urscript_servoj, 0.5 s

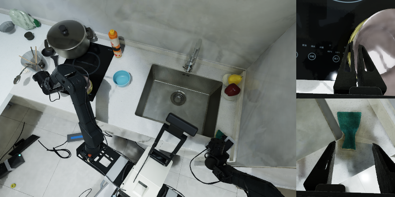R joints 45 76 -29 -22 -53 29, 313 -235 107, 69 -17 -71, -25 -97 -1, 49. L joints 84 115 -60 7 -69 38, 191 666 68, 65 5 -76, 34 -91 23, 4. Camera 36 23 1006, 31 19 -93, 53 -85 0
servoj([0.7851, 1.3213, -0.5114, -0.3820, -0.9174, 0.5076]) # right
rq_move(132) # right
servoj([1.4613, 1.9993, -1.0532, 0.1287, -1.2025, 0.6624]) # left
rq_move(244) # left

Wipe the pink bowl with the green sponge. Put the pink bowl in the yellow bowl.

rq_move(129) # right
servoj([1.4566, 1.9997, -1.0510, 0.1236, -1.2001, 0.6587]) # left
rq_move(194) # left
